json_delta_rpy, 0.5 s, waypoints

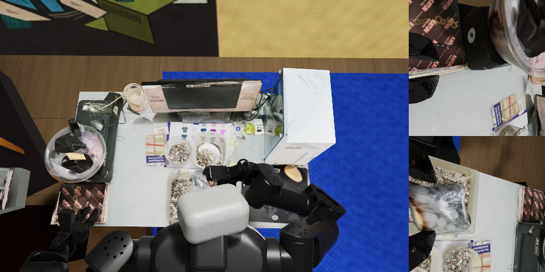R 250 17 187, -7 60 -80, 99 12 0, 75. L 150 478 137, 64 -8 -76, -13 -99 0, 22. Camera 56 12 1381, 32 0 -95, 1 -100 0

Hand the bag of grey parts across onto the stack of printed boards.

{"right": {"position": {"x": -0.9, "y": 2.1, "z": 0.2}, "rotation": {"roll": 0.1, "pitch": 0.0, "yaw": 0.2}, "grip": 0.69}, "left": {"position": {"x": 0.3, "y": 0.0, "z": 0.1}, "rotation": {"roll": 0.0, "pitch": -0.1, "yaw": -0.1}, "grip": 0.24}}
